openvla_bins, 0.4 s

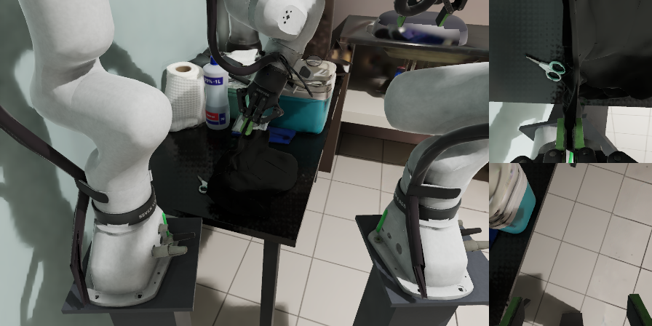R 422 -337 848, -1 47 88, 100 -1 2, 91. L 6 -87 881, -42 84 35, 82 51 -25, 9. Camera 613, 0 -81 -58

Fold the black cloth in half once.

128 128 128 128 128 128 255 132 131 127 130 127 128 0
